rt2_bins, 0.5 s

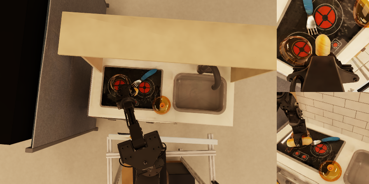R 245 103 62, -1 0 -100, -79 -61 1, 24. Camera 196 49 914, 8 1 -100, 7 -100 -1

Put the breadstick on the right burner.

0 147 88 121 128 129 89 193
